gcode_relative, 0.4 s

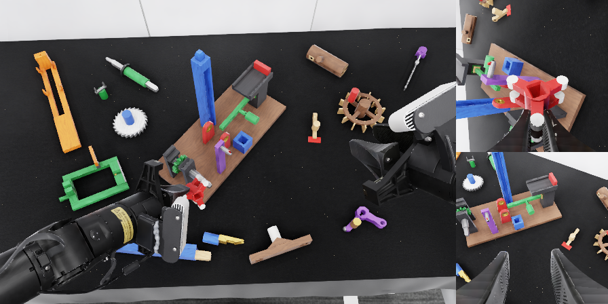R 222 -177 298, 68 41 -61, 51 -86 -2, 32. L 231 78 132, 56 -52 -65, -67 17 -72, 9. Camera 2 -3 704, 47 0 -88, -4 -100 -2

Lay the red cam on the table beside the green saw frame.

T1 G91 G1 X0.0 Y0.0 Z0.0 A0.0 B0.0 C0.0 S33.3
T2 G91 G1 X1.5 Y48.4 Z-5.3 A9.2 B-2.5 C1.6 S0.0
